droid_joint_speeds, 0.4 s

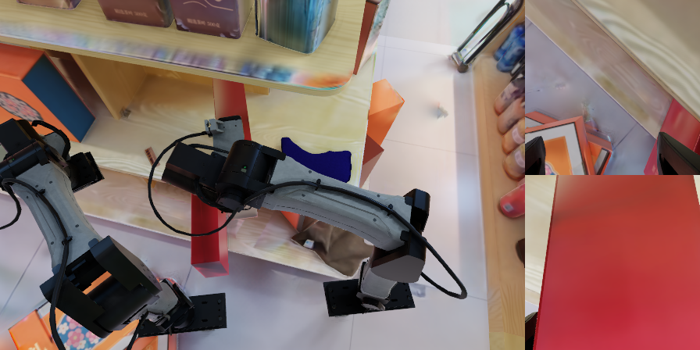R joints 67 98 108 -79 40 55, 242 61 542, 70 0 -72, 5 -100 5, 89. L joints 36 84 78 -58 5 10, 291 424 452, 41 19 -89, 42 -91 0, 70. Camera -89 25 1103, 47 -3 -88, -10 -100 -2

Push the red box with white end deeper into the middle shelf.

[0.21, -0.19, -0.42, 0.27, 0.37, 0.11, 0.08, 0.00, 0.00, 0.00, 0.00, 0.00, 0.00, 0.29]
